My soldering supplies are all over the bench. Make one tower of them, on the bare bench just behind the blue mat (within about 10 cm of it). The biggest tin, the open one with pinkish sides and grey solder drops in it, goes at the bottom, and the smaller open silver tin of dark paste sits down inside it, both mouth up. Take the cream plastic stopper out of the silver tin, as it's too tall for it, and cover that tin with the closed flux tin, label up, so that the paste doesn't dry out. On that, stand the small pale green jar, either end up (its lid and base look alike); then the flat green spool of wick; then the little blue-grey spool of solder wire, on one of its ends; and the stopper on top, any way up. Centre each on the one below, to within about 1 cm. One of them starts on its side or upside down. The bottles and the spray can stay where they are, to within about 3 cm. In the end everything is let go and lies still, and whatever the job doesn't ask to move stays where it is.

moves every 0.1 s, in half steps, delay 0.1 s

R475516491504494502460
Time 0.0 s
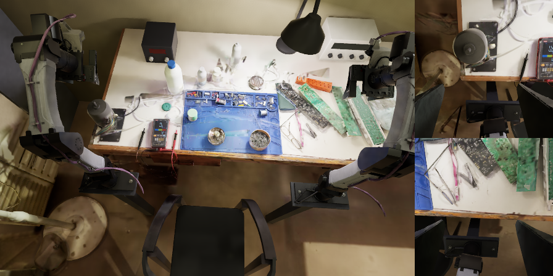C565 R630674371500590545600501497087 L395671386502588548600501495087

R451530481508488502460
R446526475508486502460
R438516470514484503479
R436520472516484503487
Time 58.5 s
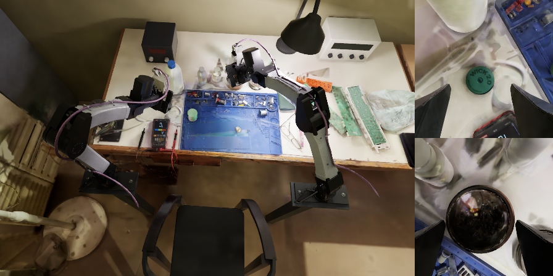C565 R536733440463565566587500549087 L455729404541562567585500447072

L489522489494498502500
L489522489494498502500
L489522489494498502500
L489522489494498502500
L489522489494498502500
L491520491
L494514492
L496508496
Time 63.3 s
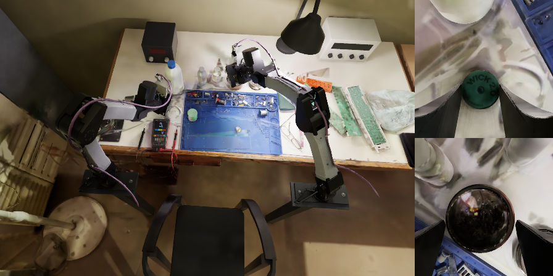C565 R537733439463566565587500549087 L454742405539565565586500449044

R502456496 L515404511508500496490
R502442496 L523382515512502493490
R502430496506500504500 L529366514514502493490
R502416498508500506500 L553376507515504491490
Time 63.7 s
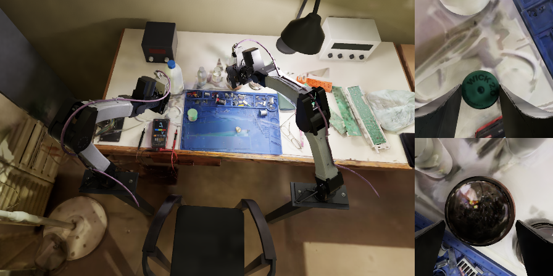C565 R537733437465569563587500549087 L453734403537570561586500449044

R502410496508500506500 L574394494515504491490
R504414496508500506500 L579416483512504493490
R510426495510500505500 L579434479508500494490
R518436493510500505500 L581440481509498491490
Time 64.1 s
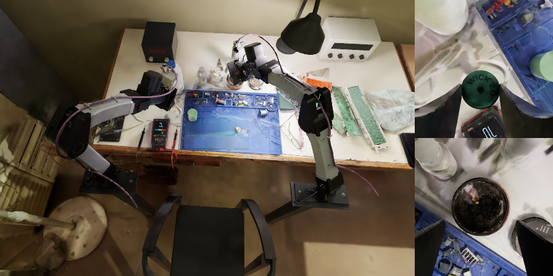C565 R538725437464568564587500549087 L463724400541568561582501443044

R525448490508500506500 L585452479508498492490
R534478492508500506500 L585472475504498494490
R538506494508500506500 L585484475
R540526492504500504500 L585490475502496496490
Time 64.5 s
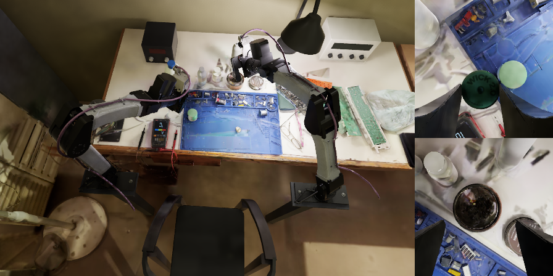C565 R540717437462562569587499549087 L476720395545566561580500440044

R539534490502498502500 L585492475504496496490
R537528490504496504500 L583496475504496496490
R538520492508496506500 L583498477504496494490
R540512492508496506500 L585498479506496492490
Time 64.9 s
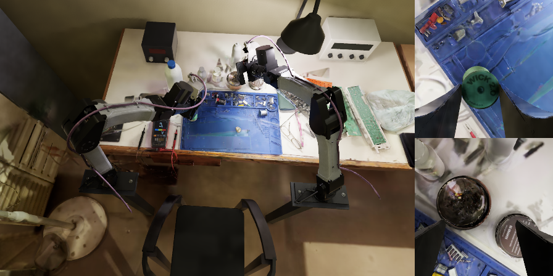C565 R546724437461559571588499548087 L489724389545567559579501438044

R541510489508496506500 L587500479506498492490
R543508489508496506500 L587504477506498494490
R547504489510496507500 L585512481506498492490
R549498489510496507500 L579516487506496492490
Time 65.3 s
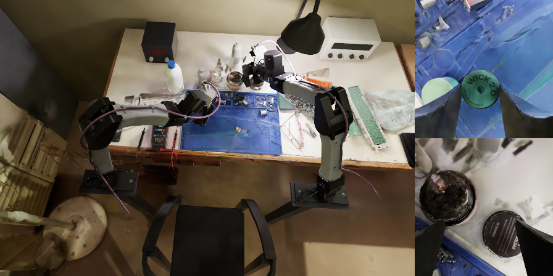C565 R552726438459553574587499548087 L501729384547567558577501436044

R543496487508496508500 L566516492504496492490
R537500488508494506500 L550516501504494492490
R531506488506494506500 L541510508505494490490
R527512486504494504500 L533508510506494492490
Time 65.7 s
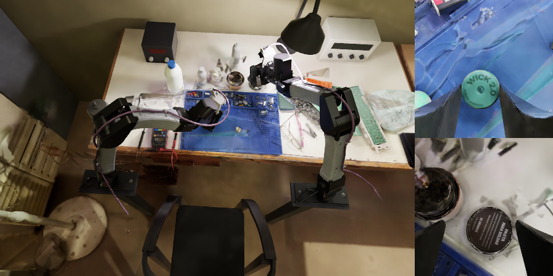C565 R559726439457547577587499549087 L509736382549566558576500436044

R523512487504496504500 L529506508504496494490
R515506487504496504500 L524498505504496494490
R511508487 L522494505504496494490
R507510488 L520492503504496496490
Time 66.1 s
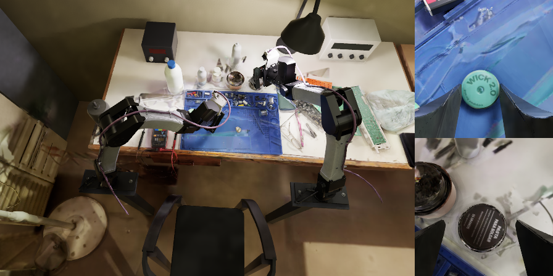C565 R562728439456544578587500549087 L511740383549565558577500436044

R507516488 L518498501
R507522488 L518500501
R509528487 L516506499502498498490
R509530487 L514506497
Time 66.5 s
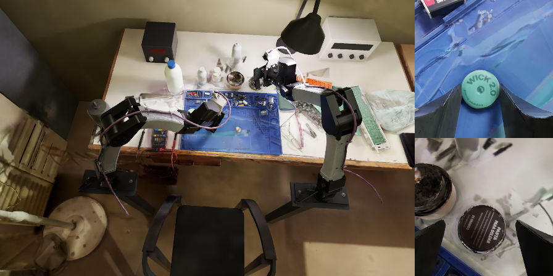C565 R562728439455542579587499550087 L512741384549564559577500437044

R509530487 L512506497
R509532487 L512506495
R507530488 L512506495
R507532488 L512506495
R507532488 L512506495
R507532486 L512506495
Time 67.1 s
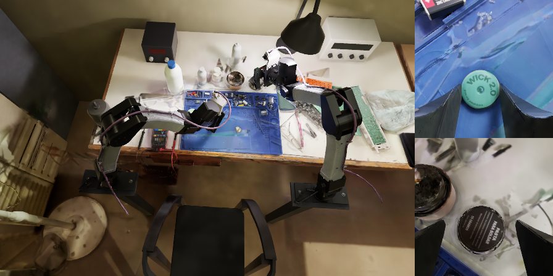C565 R562727439455541579587499550087 L512741384549563560577500437044

R507532486 L508506494
R507532486 L504506494
R507532486 L502506494
R507532488 L502506494
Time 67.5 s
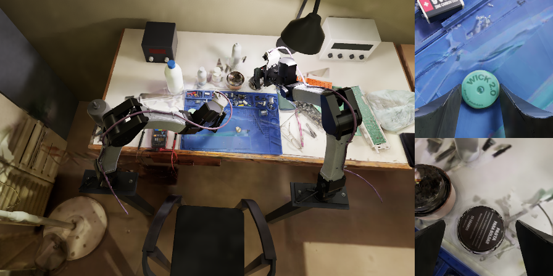C565 R562728439455541579587499550087 L513741384549563561578500437044

R507526490 L502506494
R504518494 L502506494
R502516494 L502506494
R502514496 L502506494
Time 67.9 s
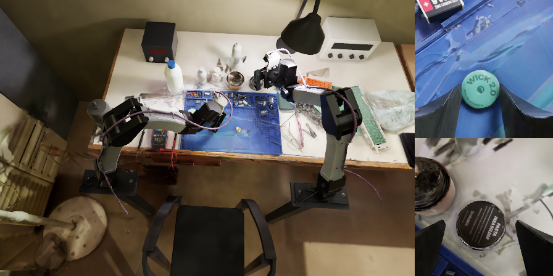C565 R563730438455542578586500550087 L513741384549563561578500438044

R502514496 L500506494
R502514496 L500506494
R502514496 L500506494
R502514496 L500506494
R502512496 L500506494
R502512498 L500506494
R502510498 L500506494
R502508500 L498506496
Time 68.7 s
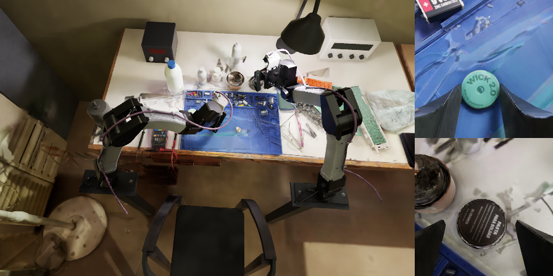C565 R563730437454543578586500550087 L514741384549563561578500438044

R502508498 L498504496
R502508500 L500504496
R500508500 L498504496
R500508500 L500504496
R500508500 L500504496
R500508498 L498504496
R500508500 L500504496
R500508500 L498504496
R500508500 L498502496498500502532
R500508500 L498498496498500502532
R500508500 L500496498498502500522
R500506500 L502496498
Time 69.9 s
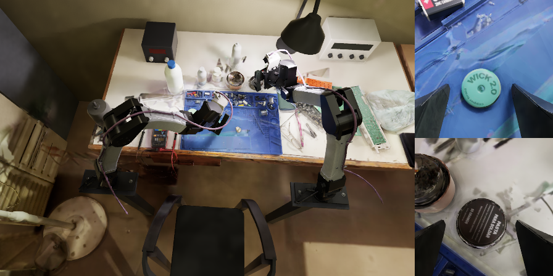C565 R563731437454543578586500550087 L513741384547564561579500439074

L502496498
L502496498
L502496498
L502496498
L502496498
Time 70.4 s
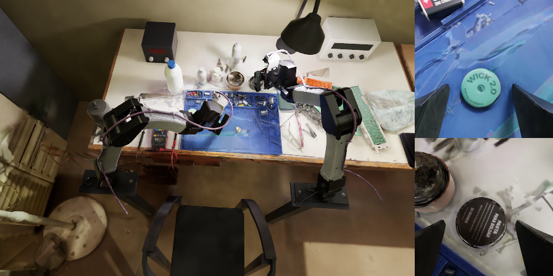C565 R563731437454543578586500550087 L513741384548564561579500438074

L500494498
L500494500
L500496500
L500496500
L500494500
L500494500
R496516500 L500496500
R492528502 L500494500
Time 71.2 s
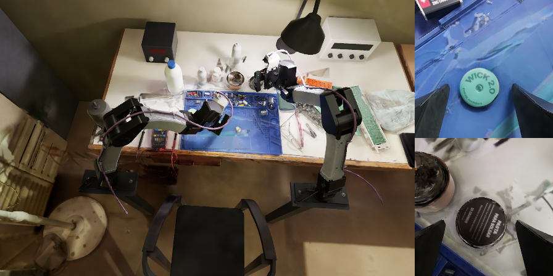C565 R563731438454543578586500550087 L513741384548564560578500438074

R490538503 L500494500
R490530499 L500494500
R492522498 L500494500
R494514500 L500494500
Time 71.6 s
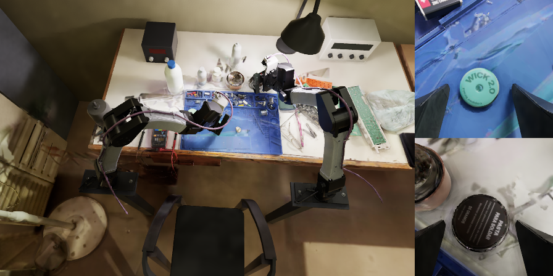C565 R563737438454543578586500550087 L513741384548564560578500438075

R494518500 L500496500
R494522498 L500496500
R494522498 L500496500
R494520498 L500496500
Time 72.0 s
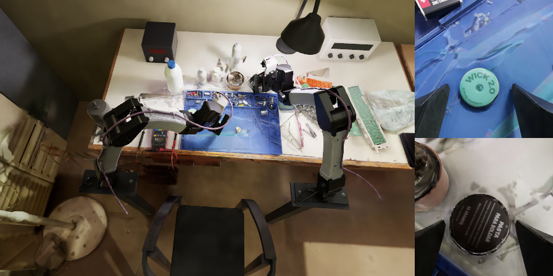C565 R563739439454543578586500550087 L513741384548564560578500438075

R494516498 L500496500
R494510498 L500496500
R496504498 L500496500
R494500498 L500496500
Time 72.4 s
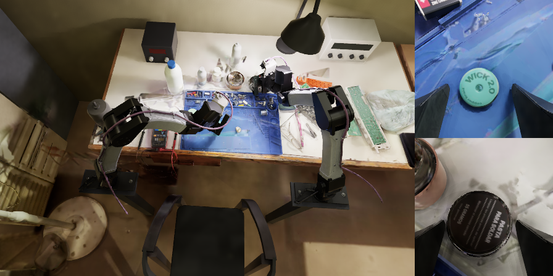C565 R563741439454543578586500550087 L513741384548564560578500438075

R494500498 L500496502
R494500498 L498496502
R494500498 L498496502
R494500498 L498496502
R494500498 L498496502
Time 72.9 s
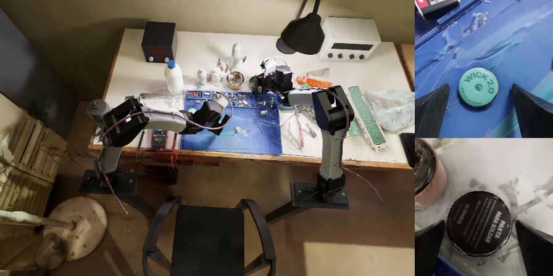C565 R563741439454543578586500550087 L514741384548564559578500437075

R494500496 L498496502
R494502496 L498496502
R494502496 L498496502
R496502496 L498496502
R496502496 L498496502
R496502496500498500478 L498496502
R496502496500498500478 L498496502
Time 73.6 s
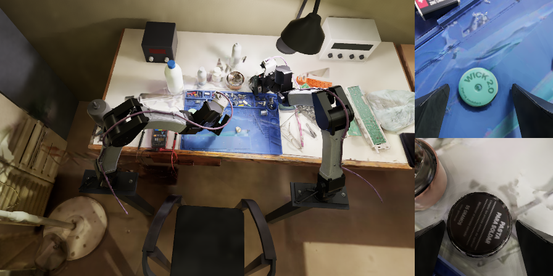C565 R563741439454543578586500550082 L514741383549564559578500437075

R496502496500498500487 L498496502
R496502496500500500489
R496502496500500500489
R498502496498500500489
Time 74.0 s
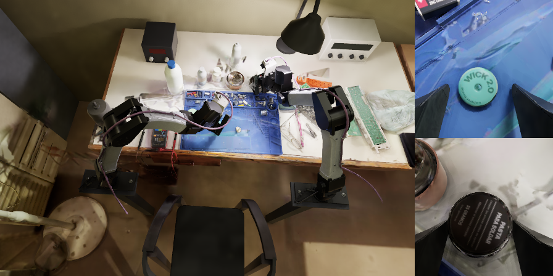C565 R563741439454543578586500551077 L514741383549564559577500437075

R500472492 L489462491
R501440486 L481428479
R493400478 L470390472
R482366475 L472362472506496492500
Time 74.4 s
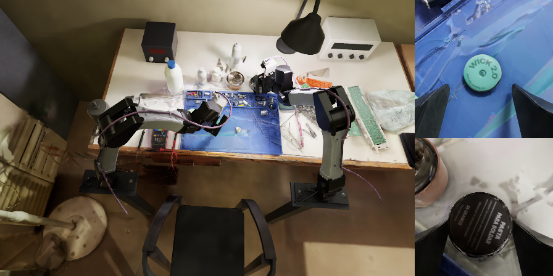C565 R563741437455547576586501551077 L510737380546568557577501436075

R459360478512500505490 L459384482506492492500
R439366484518502507490 L448412497506488492500
R431390482516504507490 L436440504502486496500
R451416489512506505490 L448468505502488498500
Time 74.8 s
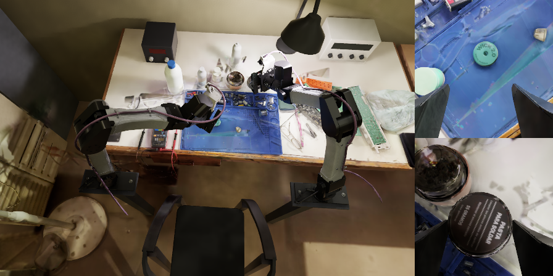C565 R557731432454548575585501553077 L502719375548567557576500435075

R457418493512506505490 L445470513502486498500
R456410495512508507490 L431472512500486498500
R443404491514508507490 L419466511500486498500
R452400499517506509490 L445468513502488496500
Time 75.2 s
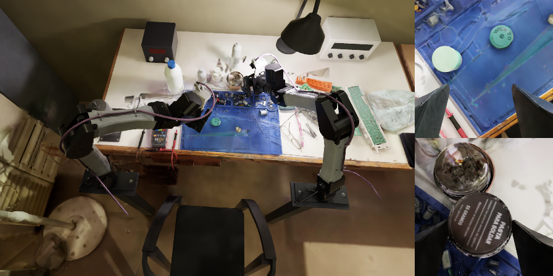C565 R549731427455550574585500552077 L491716374545568557579501438075

R472404506517506511490 L448470509502490496500
R493410514515508511490 L436478506498492500500
R501412518515508509490 L420474505498490502500
R499414516515506509490 L446472509502492498500
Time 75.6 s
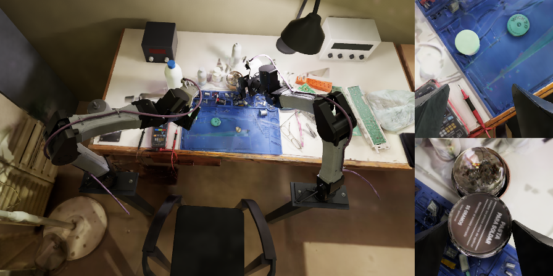C565 R545730425455550574585500552077 L480711374542570558581500441075

R497412516515504509490 L448472509502494498500
R497412516515504509490 L436480506500494502500
R495412516515504509490 L420476505500492504500
R495410516517504511490 L446476507
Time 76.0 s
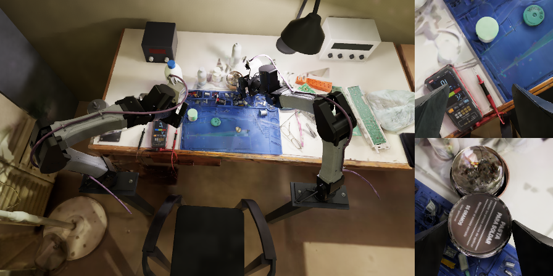C565 R545730425456550574586499551077 L469707373540571558583499444075

R495412516517504511490 L448476509502496500500
R495412516515504511490 L436480506498496502500
R495412516515504511490 L422476505498494504500
R495412516517504511490 L448476507
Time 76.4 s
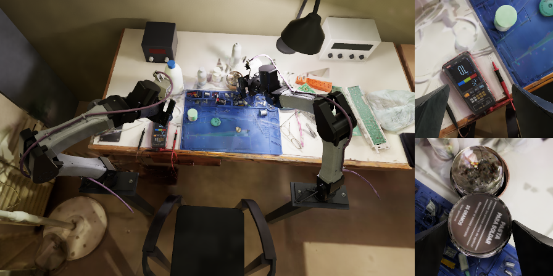C565 R545730425456550574586500551077 L458703373538572558585499447075

R495412516517504509490 L450476507502498502500
R495412516517504509490 L440480504500498504500
R495412516517502509490 L434472506502496502500
R495412516517502511490 L450470509
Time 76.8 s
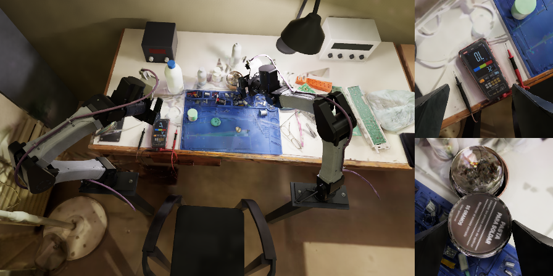C565 R545730425456550574586500551077 L447700372535574558586499450075

R495412516517502511490 L462474508504500500500
R495412516515502511490 L466478508502500502500
R495412514515502511490 L471476510
R495412516517502511490 L477470513506498500500
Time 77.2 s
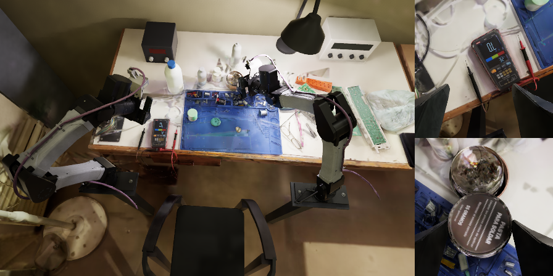C565 R545730425456550574586500551077 L439699371533575558587500451075

R495412516517502511490 L483468513506500498500
R495412516517502509490 L487466515506498498500
R495412514515502511490 L487468515508498498500
R495412516517502511490 L487468517508498498500
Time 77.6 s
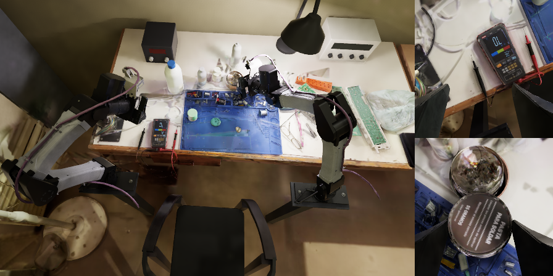C565 R545730425456550574586500551077 L435698370532576557587499451075

R495412516517502511490 L485468515508498500500
R495412514517502511490 L489470517508500500500
R495412514515502511490 L497470516508500498500
R495412514515502511490 L499472516508500498500
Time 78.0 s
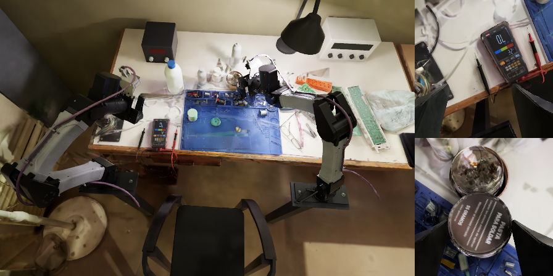C565 R545730426456550575586500551077 L433697370532576557588500452075

R495412514515502509490 L501474516508498498500
R495414514515502509490 L501476516508498498500
R495412516517502509490 L501476516508498498500
R495412516517502511490 L501476516508498498500
R495412516517502511490 L501476516508498498500
R495412516515502511490 L501476516508498500500
R495412516515502511490 L499476516508496500500
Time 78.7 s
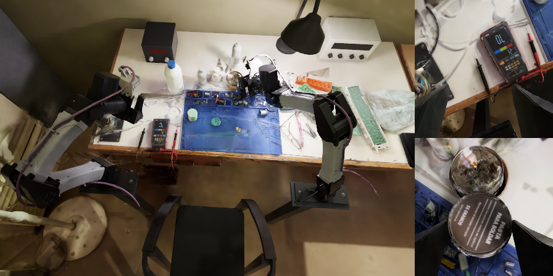C565 R545730425456550574586500551077 L433696370533576557587499451075

R495412516517502511490 L499480516506496500500
R495412516517502511490 L499484514
R495412516517502509490 L499484514
R495412514515502511490 L499486514
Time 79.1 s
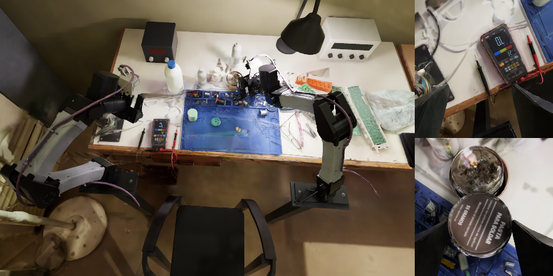C565 R545730425456550574586500551077 L433695370533575557587499451075

R495412516517502511490 L499488514
R495412516517502511490 L499488514
R495412516517502511490 L499488514
R495412516515502511490 L499488514
R495412516515502511490 L499486514
R495412516517502511490 L499490512
R495412516517502511490 L499494510
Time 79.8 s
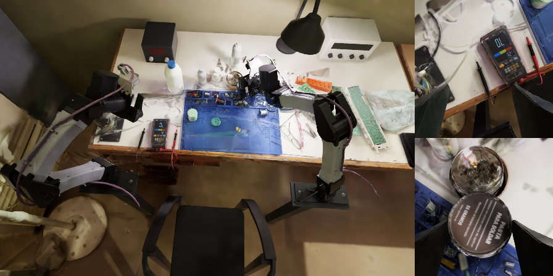C565 R545730425456550574586500551077 L433694371533574558587499451075

R495412516517502509490 L496496508
R495414514515502511490 L496496508
R495412516517502511490 L496496508
R495412516517502511490 L498496508
R495414516515502511490 L498496508
R495414514515502511490 L498496508
R495414516517502511490 L498496506
R495414516517502509490 L498496506
R495414514515502509490 L498496506
R495414514515502511490 L498496506
R500500500500500500490 L500500500500500500500
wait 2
R500496500
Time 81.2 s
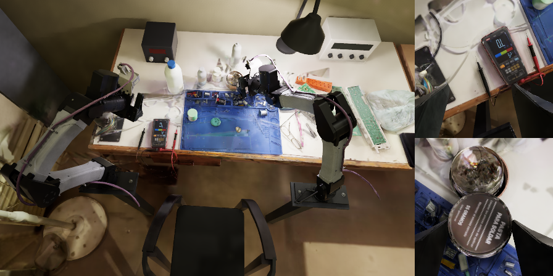C565 R545730426456550574586500551077 L433694371533574558587500451075

R500494500
R500494500
R503464490504500504490
R512408467512502507490
R515378455517502511490
R508376469519502513490
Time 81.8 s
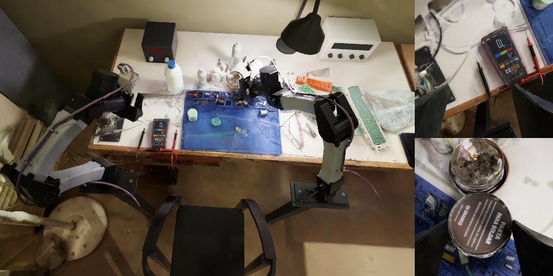C565 R547729422456551574586500551077 L433694371533574558587500451075

R499402488517502511490
R500448494508504506490
R500472494504504504490
R500470494504502504490
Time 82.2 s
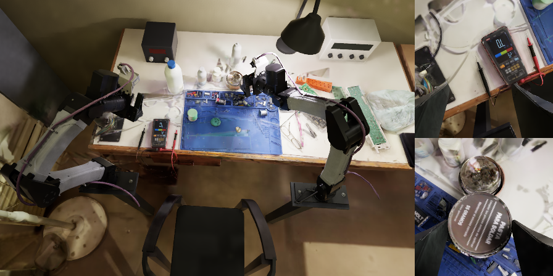C565 R547719421455545577586499551077 L433694371533574558587500451075

R500468496504502504490
R500468496504502504490
R500466496504502504490
R500466496504502504490
R500466496504502504490
R500466496504502504490
R500466496504502504490
R498464498506502506490
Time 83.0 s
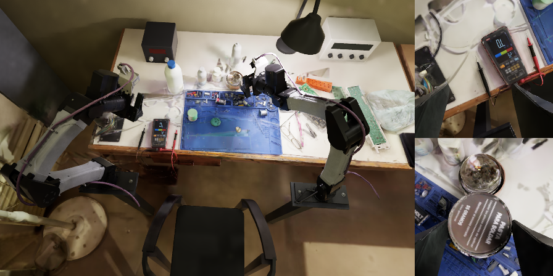C565 R547719420455546577586499551077 L433694371533574558587500451075

R498468500506502506490
R500480500
R500488500
R500490500
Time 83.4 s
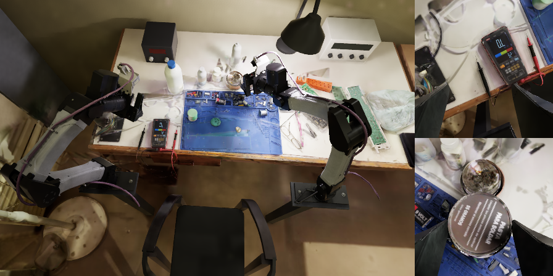C565 R547716420455544578586500550077 L433694371533574558587500451075

R500490500
R500490500
R500490500
R500490500
R498492500
R500496500
hold
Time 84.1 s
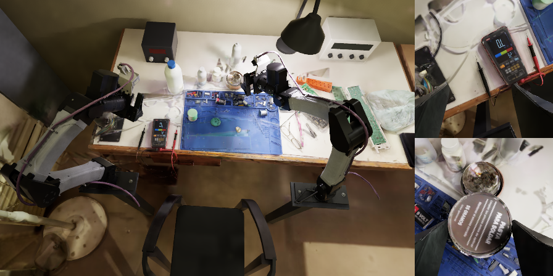C565 R547715420455543578587500550077 L433694371533574558587500451075

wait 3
R487510521
R474520542
R464528560502500500490
R458542571
R458552569
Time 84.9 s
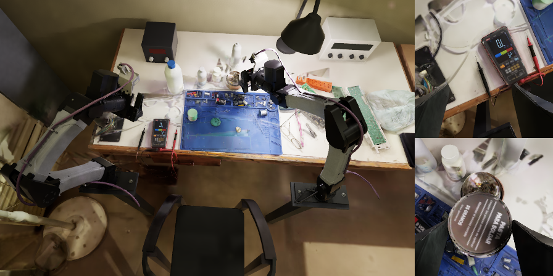C565 R544715425454541579587500550077 L433694371533574558587500451075

R458548567500500500490
R469536550
R473532544
R475530544
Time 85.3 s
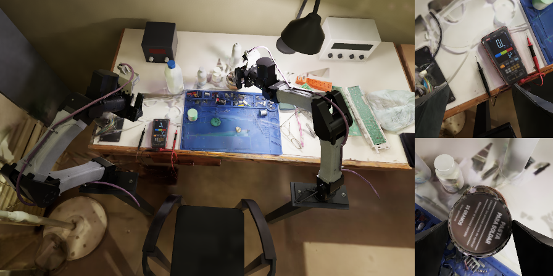C565 R539720433454540579587500550077 L433694371533574558587500451075

R473530544
R478538535
R483540525
R489542517496500496490
